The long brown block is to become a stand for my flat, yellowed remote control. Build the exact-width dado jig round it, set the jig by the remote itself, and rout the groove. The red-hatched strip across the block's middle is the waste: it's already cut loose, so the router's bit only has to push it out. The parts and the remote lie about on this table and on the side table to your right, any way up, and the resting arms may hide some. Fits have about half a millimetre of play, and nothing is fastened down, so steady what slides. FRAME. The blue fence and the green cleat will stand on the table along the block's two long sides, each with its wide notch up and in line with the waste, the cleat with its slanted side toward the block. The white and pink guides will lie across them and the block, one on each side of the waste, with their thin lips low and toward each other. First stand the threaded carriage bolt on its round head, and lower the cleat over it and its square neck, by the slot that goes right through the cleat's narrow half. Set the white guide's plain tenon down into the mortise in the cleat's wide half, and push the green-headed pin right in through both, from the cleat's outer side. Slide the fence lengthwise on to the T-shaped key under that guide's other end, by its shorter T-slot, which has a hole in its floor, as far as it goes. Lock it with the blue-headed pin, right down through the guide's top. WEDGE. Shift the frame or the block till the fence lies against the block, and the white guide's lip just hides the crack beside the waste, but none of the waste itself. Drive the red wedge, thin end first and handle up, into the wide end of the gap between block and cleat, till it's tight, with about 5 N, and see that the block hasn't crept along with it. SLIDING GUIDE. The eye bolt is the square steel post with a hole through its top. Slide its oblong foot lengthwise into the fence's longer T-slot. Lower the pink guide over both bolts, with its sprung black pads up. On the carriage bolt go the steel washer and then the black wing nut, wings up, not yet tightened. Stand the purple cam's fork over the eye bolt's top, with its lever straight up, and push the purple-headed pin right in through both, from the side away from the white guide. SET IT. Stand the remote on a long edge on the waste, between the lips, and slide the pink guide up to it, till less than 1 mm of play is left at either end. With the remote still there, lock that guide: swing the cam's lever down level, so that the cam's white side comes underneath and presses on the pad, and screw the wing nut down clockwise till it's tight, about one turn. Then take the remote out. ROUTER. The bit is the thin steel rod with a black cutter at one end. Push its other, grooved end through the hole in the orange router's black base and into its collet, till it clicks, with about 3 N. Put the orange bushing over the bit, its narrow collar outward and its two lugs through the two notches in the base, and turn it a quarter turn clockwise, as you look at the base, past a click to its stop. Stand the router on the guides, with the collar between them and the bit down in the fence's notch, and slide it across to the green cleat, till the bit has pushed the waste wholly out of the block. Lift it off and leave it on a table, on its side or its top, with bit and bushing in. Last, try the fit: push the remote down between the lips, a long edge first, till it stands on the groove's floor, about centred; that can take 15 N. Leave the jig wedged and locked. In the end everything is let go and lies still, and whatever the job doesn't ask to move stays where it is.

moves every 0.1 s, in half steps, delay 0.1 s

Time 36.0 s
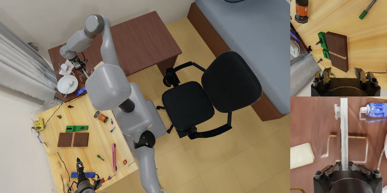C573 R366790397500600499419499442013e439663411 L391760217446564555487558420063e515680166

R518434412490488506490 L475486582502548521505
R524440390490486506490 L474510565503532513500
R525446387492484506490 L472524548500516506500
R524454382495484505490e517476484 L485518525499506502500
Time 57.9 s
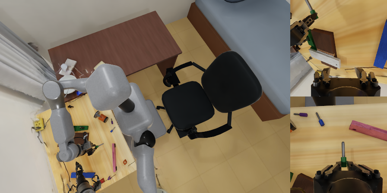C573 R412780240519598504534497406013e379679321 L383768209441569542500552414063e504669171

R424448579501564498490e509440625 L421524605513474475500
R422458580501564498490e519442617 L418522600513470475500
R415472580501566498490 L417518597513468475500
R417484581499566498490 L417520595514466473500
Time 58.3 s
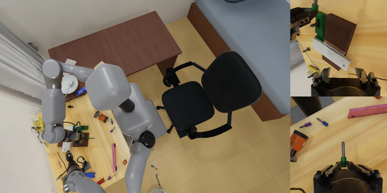C573 R395770256521598494486497401013e380672347 L366772229446576536531558424063e478663179

R420498579499566498490 L414522594514464473500
R420506577501566498490e527498597 L412526594514464473500
R420520577501566496490e528502587 L423540582515466475500
R418528577499566498490 L433552571515468477500
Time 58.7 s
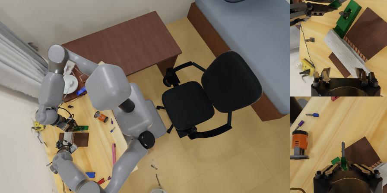C573 R377771272517597484441497420013e384674368 L350778247453583530561555443063e455664191

R420544577499566496490 L462550539509480484500
R424554572499566496490 L482538520504490493500
R424568566499566496490 L493520502502494499500e492532485
R427578563499564496490e510524532 L500508506e502526480
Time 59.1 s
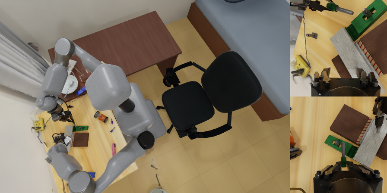C573 R360782286509597476410498457013e387680382 L345787251456585528571552452063e445670196

R440582545501558496490e502514509 L500500506
R447578533503554497490 L502500507
R470558510501536498490 L503500503
R487540496501522498490e487496478 Le504516487
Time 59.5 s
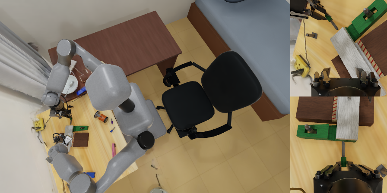C573 R350798293502597474400500493013e387684384 L344786252456585528571553453063e445673193

R496516491500510500490e491484479 L503502503e504516487
R498504501 L502502507
L503500505
L503500505
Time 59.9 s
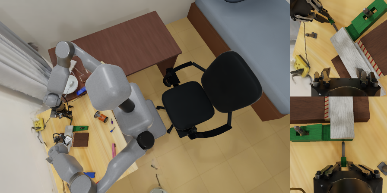C573 R350800291501596474400500498013e386684382 L344786252456585528571553453063e445674192

L503500503
L501500502
hold
L501500504
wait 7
L502504501
L501512502
L503516503501502498500
L501516502
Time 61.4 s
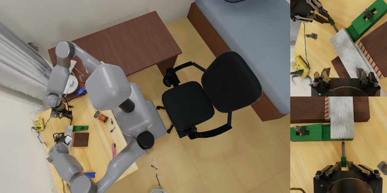C573 R349800291500597474400500498014e386684382 L345787253456585529570553453063e445675192

L501510498e498516491
L502510499e501516490
L504510499
L505510497
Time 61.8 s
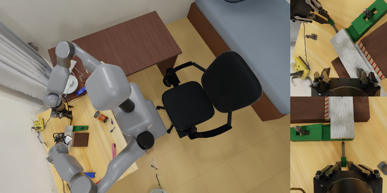C573 R349800291500597474400500498014e386684382 L344788253456585530570553452063e445677191

L505510497
L505510497
L505510497
L505510497
L505508497
L505508497
L505508497
L505508497
L505508497
L505508497
R499500496 L505508497
R498500493499500498490 L505508497
R499500489 L505508497
R501500490e496464470 L505508497
R503500488e498454464 L505510497
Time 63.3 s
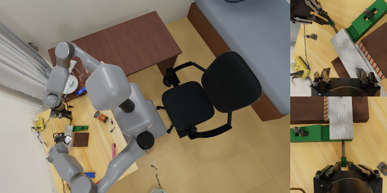C573 R350800290502596473400501498014e385682380 L344788253456585530570553452063e445677191

R497498495 L505510497
R498500493 L505510497
R499500489e498470468 L505510497
R499500487e499462460 L505508497
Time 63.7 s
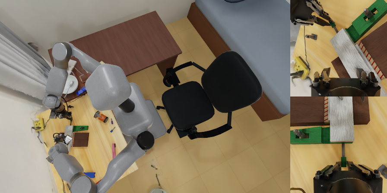C573 R349800289502596473400501498014e385678376 L344788253456585530570553452063e445677191

R498498491 L505508497
R501500490 L505508497
R501500488e500476469 L505508497
R500500492e501468465 L505508497
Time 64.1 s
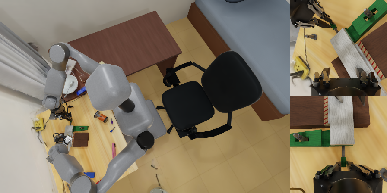C573 R349800286502596473400501498014e385672370 L344788253456585530570553452063e445677191

R499500496 L505508497
R500500492 L505508497
R501500488 L505508497
R499500487e501478467 L505508497
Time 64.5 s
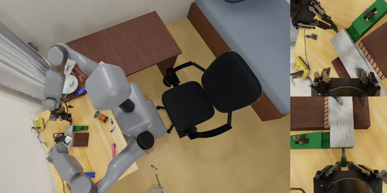C573 R349800285501596473400501498014e385669365 L344788253456585530570553452063e445677191

R499500487e502472461 L505508497
R500500492 L505510497
R502500494 L505510497
R500500492 L505510497
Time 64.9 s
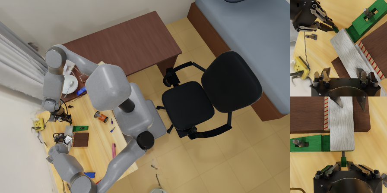C573 R349800284501596474400501498014e385666360 L344788253456585530570553452063e445677191

R501500490e501484473 L505510497
R499500487e503482468 L505510497
R499500489 L505508497
R501500490 L505508497
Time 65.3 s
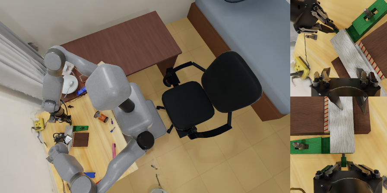C573 R349800282501596474400501498014e385664357 L344788253456585530570553452063e445677191

R501500488 L505508497
R501500490 L505508497
R500500494e503488480 L505508497
R500500494e504486478 L505508497
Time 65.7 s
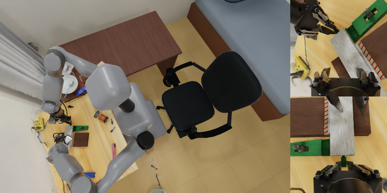C573 R349800280502596473400501498014e385664355 L344788253456585530570553452063e445677191

R500500494 L505508497
R502500494 L505508497
R500500494 L505508497
R500500492 L505508497
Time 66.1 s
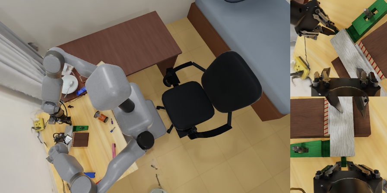C573 R349800280501596474400501498014e385662353 L344788253456585530570553452063e445677191

R500500494 L505508497
R502500494e503494490 L505508497
R500500500 L505508497
L505508497
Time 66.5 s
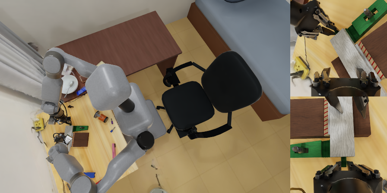C573 R349800280501596474400501498014e385662352 L344788253456585530570553452063e445677191

L505510497
L505510497
L505510497
R501500498500500500514 L505510497
R501500498500500500507 L505508497
L505508497
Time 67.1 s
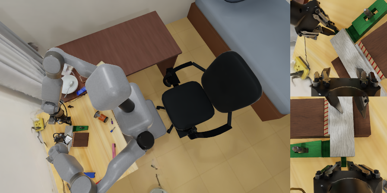C573 R349800280501596474400501498021e385662352 L344788253456585530570553452063e445677191

L505508497
L505508497
L505508497
L505508497
L505508497
L505508497
L505508497
L505508497
L505508497
L505508497
L505508497
R501488504500500500520 L507496496501500498484
R500476506500500500520 L510482494501500498484
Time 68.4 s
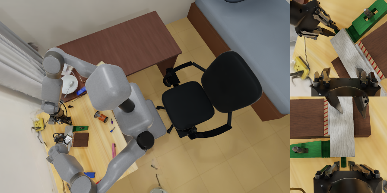C573 R349799279501596473400501498026e386661352 L345788253457585530571553452058e445676191

R501460511499502498514 L513460489496504501489
R502450515497504495500 L515442483491508502500
R515436504483518485500 L536446452482518503500
R531428494470530473500e531490575 L555456422476528504500e566456473
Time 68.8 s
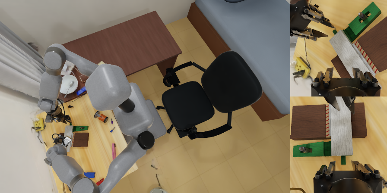C573 R351788280505594468400506504040e390658359 L349779248458587527566550444048e452670189

R544436485464534467500e527504582 L571476401473530501500
R551444475462536466500 L572488398473530501500
R558454470460536464500 L575500396473530499500
R559460469460536466500 L574504398473530499500
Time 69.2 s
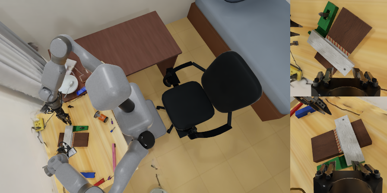C573 R359777276513581443408531522040e394661374 L362776230463591520552538423048e464664184

R558464464460536466500 L574508400476530497500
R561464459460534464500e520550570 L575510401476532497500
R562466457460534464500e516554561 L572514398476532495500
R560470455462534465500 L573518402479532494500
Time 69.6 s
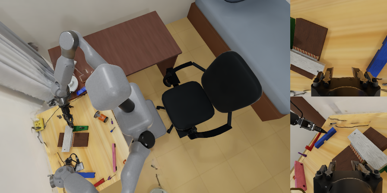C573 R370767266511553416430564532040e398673391 L379778206469595509528518406048e478663178

R561476446462534465500 L567530400478532496500e549498487
R559478438460536464500 L565540402479534494500e537494496
R546490438469526471500 L547548428481526493500
R535504441479516478500 L523554455487518494500
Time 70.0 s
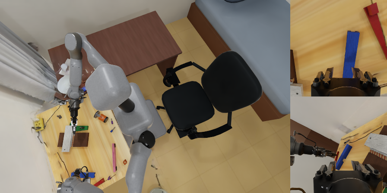C573 R379763254497528404456586526040e396683395 L390785187473596501505502400048e485664175

R517502463488508490500 L509534484495510496500e476494510
R513504489 L506514493e484484514
L500498494
L499500496
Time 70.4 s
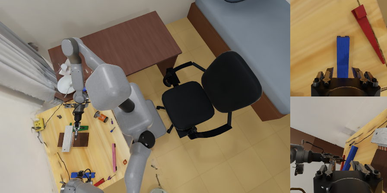C573 R381764250495523403460589524040e391686391 L391790186475597500501500400048e483664175

hold
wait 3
L492518500
L481536501
L485540502e451496520
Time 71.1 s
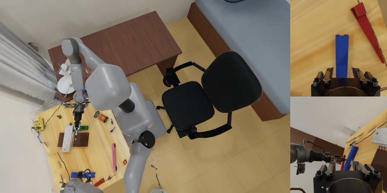C573 R381763250495523403460589523040e391686391 L389793185474597500501500400048e480664176

L489532501e456488525
L495530495
L497532495
L498524499
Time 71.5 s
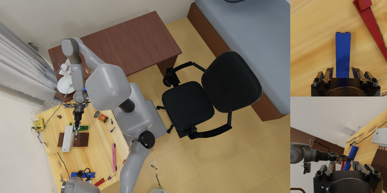C573 R381763250495523403460589523040e391686391 L387800185474597500501500400048e473664179

L498516499e476490518
L498506499e481486517
L502502494
L503502497
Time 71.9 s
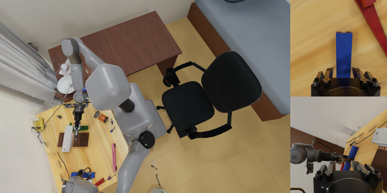C573 R381763250495523403460589523040e391686391 L387801185474597500501500400048e470664181

hold
hold
hold
L502500501500500500460
L502500501500500500460
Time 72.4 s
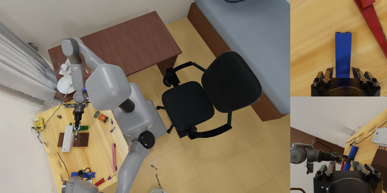C573 R381763250495523403460589523040e391686391 L387801185474597500501500400042e470664181

L502500501500500500464
L502502501500500500467
L501502502500500500466
L501500502500500500466
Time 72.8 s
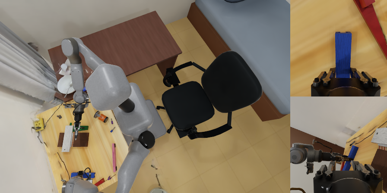C573 R381763250495523403460589523040e391686391 L386801185474597499501500400034e470663181

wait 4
L502488501
L501476498
L496456499501500502490
L495444503501500504490e518456524
L486432527505500512490e525450528
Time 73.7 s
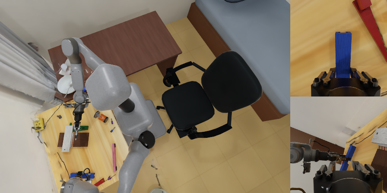C573 R381763250495523403460589523040e391686391 L387796186474597500501501400034e473660182

L480426550508500517490
L476434578511500522490
L469440595512502524490
L472450608514504523490
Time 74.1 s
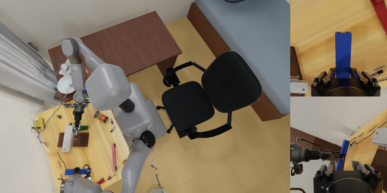C573 R381763250495523403460589523040e391686391 L382782200460591507501508400034e479653185

L470454608514502525490
L470458608513502522490e504490507
L471458610513502520490e495490511
L470456608509504519490
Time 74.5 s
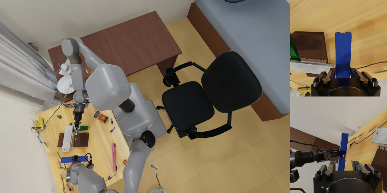C573 R381763250495523403460589523040e391686391 L375773221445582516499518402034e481651186

L472456608509504519490
L477460591507502512490
L485470570504502507490
L488480536
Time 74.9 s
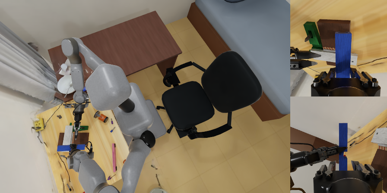C573 R381763250495523403460589523040e391686391 L370765239438576520497522403034e478650188

L496494513
hold
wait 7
R501504482
R504510462498498499500
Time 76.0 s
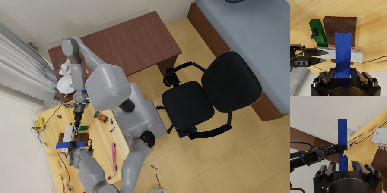C573 R381763248495523403460589523040e390687389 L370764241437575520496523403034e478649189

R503512459
R498512464
R495508465
R495510467e482518476
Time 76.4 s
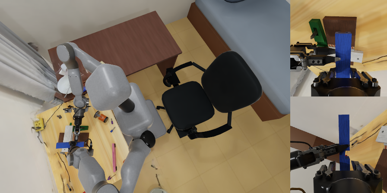C573 R382765241496522402460589521040e385687382 L370764241437575520496523403034e477649189

R496508478e490522491
R497506489
R497504495
R496504499
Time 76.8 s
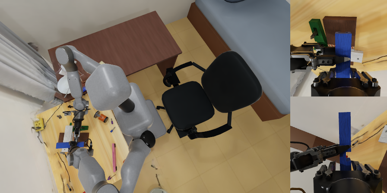C573 R382766237496522402460589521040e382690379 L370764240437575520496523403034e477649189

R496502501
R496502501
R496502501
hold
hold
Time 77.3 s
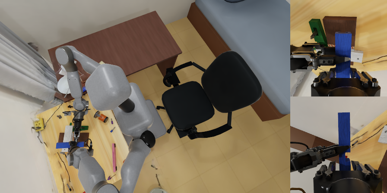C573 R381766237496522403460589522040e382690379 L370764240437575520496523403034e477649189

hold
R500500500502500501460
R500500500502500501460
R502498499500500500473
R504500499498500499475
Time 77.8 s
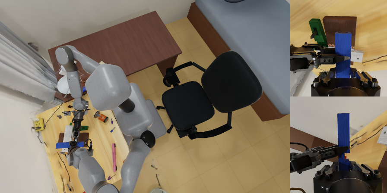C573 R381766237495523403460589523026e382690379 L370764240437575520496523403034e477649189

R504500499500500500475
R504500499500500500475
R504498499
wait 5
L500498500500500500514
L500498500500500500507
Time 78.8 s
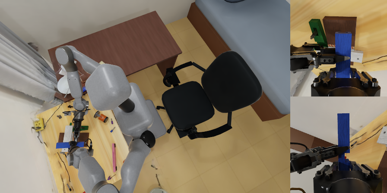C573 R381766237495523403460589523027e382690379 L370764241437575520496522403034e477649189

L500498500500500500505
hold
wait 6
R491510504 L509490498
R481522507 L516480494
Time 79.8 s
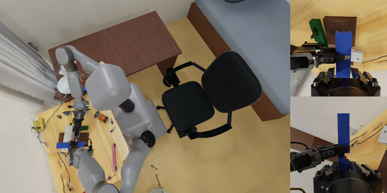C573 R381766237495522403459589522027e382690378 L370763240437575520496523403041e479649189

R476532512504488522490 L523472492
R477534516507476541490 L528470489
R474524520506474552490 L534464491507494491500
R480516519507472556490 L538460492513486485500
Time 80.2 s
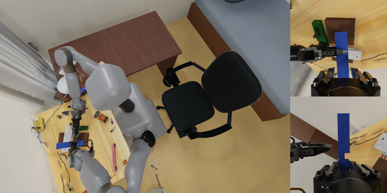C573 R378771239503524403440578518027e381688376 L375758239439576521497524403041e486647188

R486506519507470556490 L526458497520474474500
R489500518505470555490e507466491 L519460505527466464500
R491500518505472555490 L507464510529466462500
R491498518505472555490 L502470509529464462500
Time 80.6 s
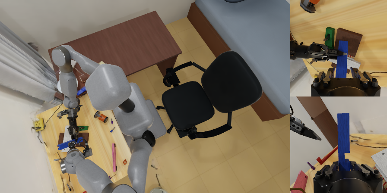C573 R377773244514533407408540500027e382680373 L383750241456586525528540413041e490643192

R493496517505470555490 L502482509528464460500
R493496517507472556490 L502488509528464460500
R495494517507472556490 L502498509528462460500
R498490516506470554490 L502504507528462460500e455516496
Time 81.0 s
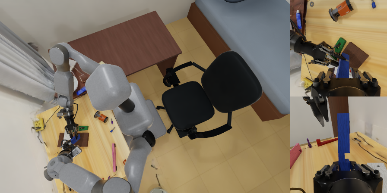C573 R377772247519545413402500479027e385671369 L385747245474590536562544435041e484641197

R500492516505470555490 L504510509530464459500e454530479
R500492516505470555490 L500512516532464459500
R504490516506470554490e523470508 L500520516530462459500
R508490517506468554490e523476515 L499524518530462459500
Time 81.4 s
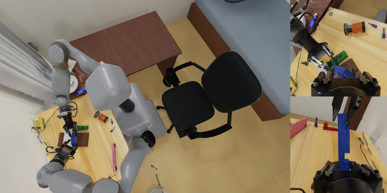C573 R375771251517555418415467460027e389663368 L387749248489586550585533460041e476645195

R520490516504466553490 L495528519530462461500e457548469
R529492516506464552490 L488532522530460461500e460554466
R537494517507462550490 L483530524527466470500
R537490517506462552490 L481530522520474479495
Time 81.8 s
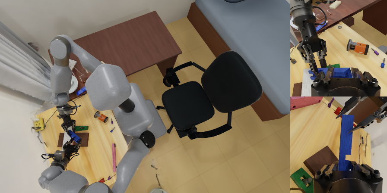C573 R373770256507567426452437439028e395656370 L389755255500574568599507492044e467653191

R533486517504464551490 L487520511510484488505
R530488519505464549483 L487508501501494498500
R534494520506468537483 L484504491
R507496519504482532487 L499504496
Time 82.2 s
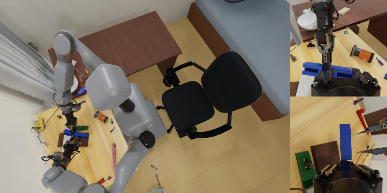C573 R377768259501571429490430429015e401651372 L387757257499571571600503498040e465656189

R501496511500492516487 L501504498
R506498502499498502487 L501504498
L501504498
Re498506506 L501504498
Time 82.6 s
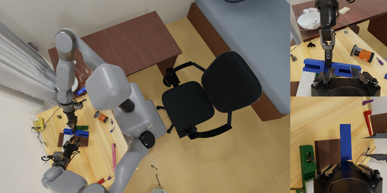C573 R377767261497572430501430428015e403649374 L387757257499571571600503498039e464656189

Re498506508 L501504498
hold
hold
hold
